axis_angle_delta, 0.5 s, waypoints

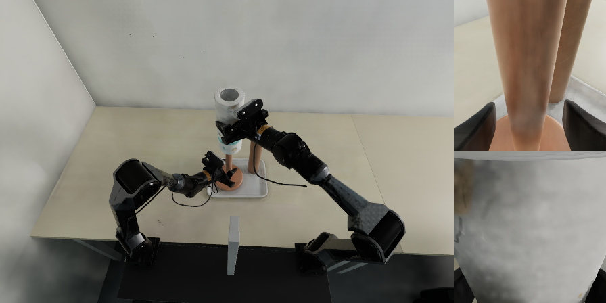R 312 -1 413, 70 65 -30, 68 -73 1, 81. L 319 2 117, 66 -61 -44, -68 -74 0, 55. Camera -184 -8 952, 57 2 -82, 4 -100 0

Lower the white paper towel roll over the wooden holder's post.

right position: 0.2 0.0 -5.6; rotation: 0.75 -0.52 -0.40 0.9; gripper: 7.0
left position: -6.6 6.2 1.5; rotation: -0.31 -0.15 0.94 0.1; gripper: 6.0
